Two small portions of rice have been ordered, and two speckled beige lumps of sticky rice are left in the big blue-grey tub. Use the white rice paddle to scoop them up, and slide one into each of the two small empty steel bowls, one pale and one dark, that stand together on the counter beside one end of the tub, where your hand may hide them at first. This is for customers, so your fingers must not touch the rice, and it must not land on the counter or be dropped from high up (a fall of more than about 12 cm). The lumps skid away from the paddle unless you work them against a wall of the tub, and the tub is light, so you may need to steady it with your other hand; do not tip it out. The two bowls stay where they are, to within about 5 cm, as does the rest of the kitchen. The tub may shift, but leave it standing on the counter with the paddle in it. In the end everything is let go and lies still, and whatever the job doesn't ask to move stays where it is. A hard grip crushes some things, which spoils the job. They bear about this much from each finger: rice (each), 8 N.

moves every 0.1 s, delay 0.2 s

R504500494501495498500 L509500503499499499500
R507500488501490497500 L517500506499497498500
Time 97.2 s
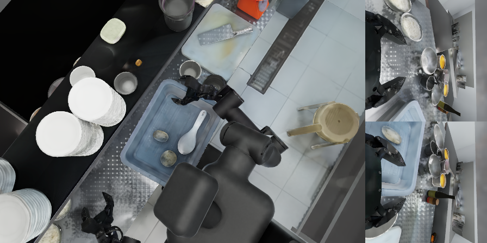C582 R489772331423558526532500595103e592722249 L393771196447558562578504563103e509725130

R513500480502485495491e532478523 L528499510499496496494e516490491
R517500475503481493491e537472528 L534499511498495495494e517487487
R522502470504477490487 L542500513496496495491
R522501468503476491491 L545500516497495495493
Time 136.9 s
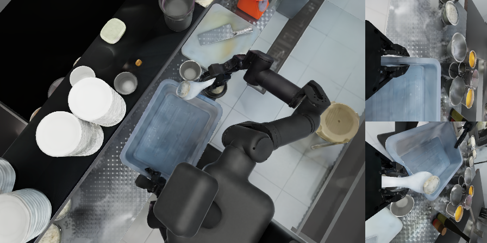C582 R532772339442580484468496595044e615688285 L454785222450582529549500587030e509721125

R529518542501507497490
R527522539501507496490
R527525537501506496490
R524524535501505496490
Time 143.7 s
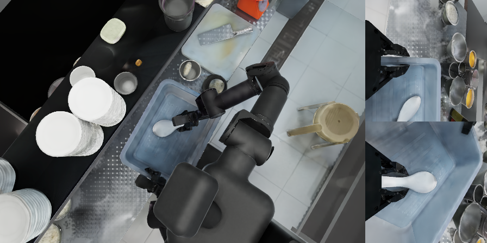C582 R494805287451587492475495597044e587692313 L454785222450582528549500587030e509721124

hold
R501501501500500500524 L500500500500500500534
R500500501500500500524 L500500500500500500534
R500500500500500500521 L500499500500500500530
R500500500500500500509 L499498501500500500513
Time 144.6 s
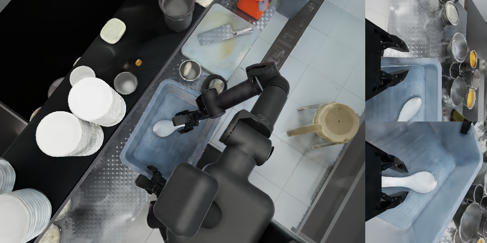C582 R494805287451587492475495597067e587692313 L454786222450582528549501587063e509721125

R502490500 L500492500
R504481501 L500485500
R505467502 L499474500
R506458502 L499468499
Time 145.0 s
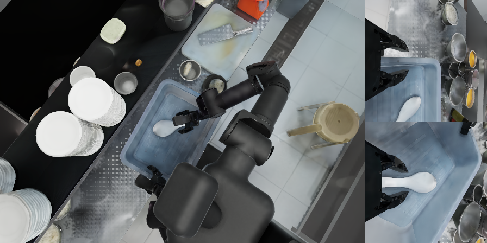C582 R495801287451587492475496597067e588687315 L454782222450582528549501587063e509721125

R505449502 L495467497
R505445502 L493469495e495502500
R504449502 L492476494e492502498
R504456502 L491482496
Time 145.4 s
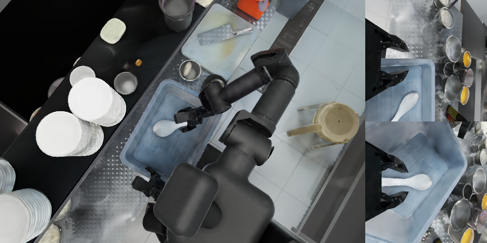C582 R498782288451587491476496597067e589671319 L454770221451583528549500587063e510722126

R503468502 L495491497
R500476503 L497497500
R499487502
R498495501 Le496499497
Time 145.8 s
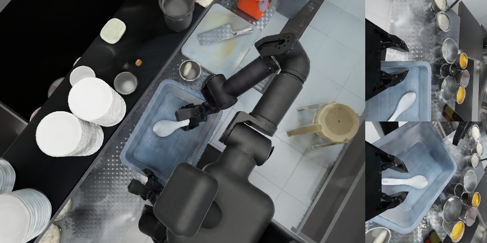C582 R500768288452587491475496597067e588655321 L451765220450582528549500587063e508722126

R499498500 Le496499496
hold
hold
hold
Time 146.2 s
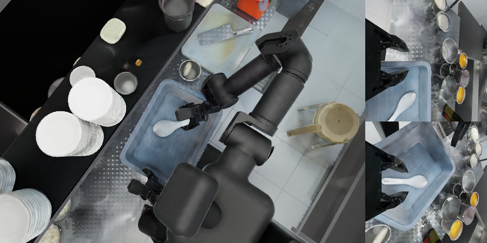C582 R500767288451587492475495597067e588652321 L451765220450582528549500587063e508723126

hold
hold
hold
hold
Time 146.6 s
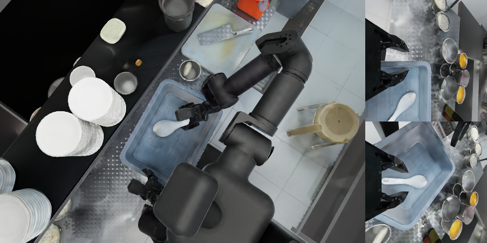C582 R499766288451587492475495597067e588652321 L451765220450582528549500587063e508723126

hold
hold
hold
hold
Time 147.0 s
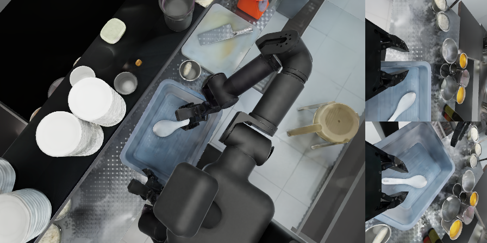C582 R499766288451587492475495597067e588652321 L451765220450582528549500587063e507723126

hold
hold
hold
hold
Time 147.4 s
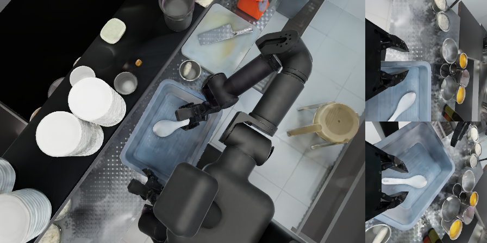C582 R499766288451587492475495597067e588652321 L451765220450582528549500587063e507723126

done
